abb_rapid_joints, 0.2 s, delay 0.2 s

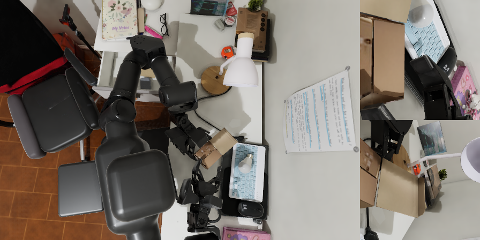R joints -76 -83 108 -160 -77 -2 -23, 283 -25 140, 54 81 -24, 79 -59 -20, 80. L joints 133 116 135 -153 105 53 29, 278 22 92, 36 -71 -60, -90 -44 0, 87. Camera 173 37 916, 5 18 -98, 96 -26 0
T_ROB_R: MoveAbsJ [-76.2,-82.7,107.9,-159.6,-77.2,-1.6,-23.2], vmax, fine, tool0;
T_ROB_R: g_MoveTo 79.6;
T_ROB_L: MoveAbsJ [133.4,116.2,135.2,-152.7,104.8,53.2,28.7], vmax, fine, tool0;
T_ROB_L: g_MoveTo 86.6;

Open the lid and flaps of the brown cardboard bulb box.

T_ROB_R: MoveAbsJ [-75.3,-81.9,108.5,-158.7,-75.6,-2.2,-23.3], vmax, fine, tool0;
T_ROB_R: g_MoveTo 80.4;
T_ROB_L: g_MoveTo 71.9;
